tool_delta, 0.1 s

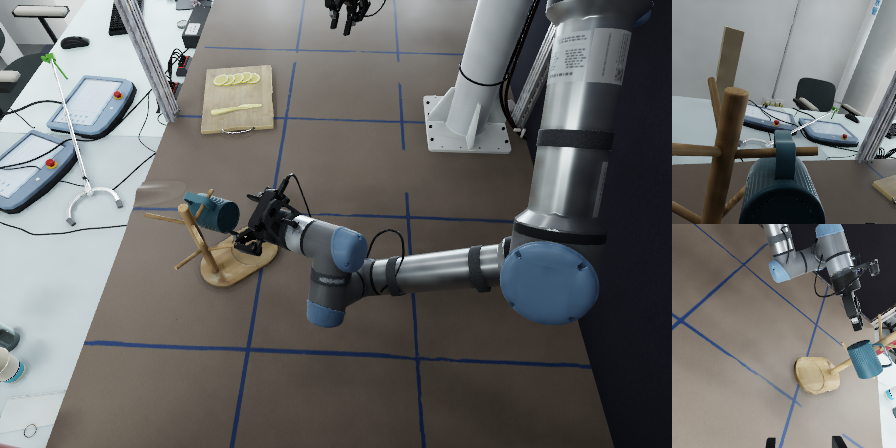R 9 624 1041, -22 64 -74, -78 -57 -25, 41. L -220 776 559, -79 34 51, 43 -28 86, 87. Camera 1011, 0 82 57, 100 1 0

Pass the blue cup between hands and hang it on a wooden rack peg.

done
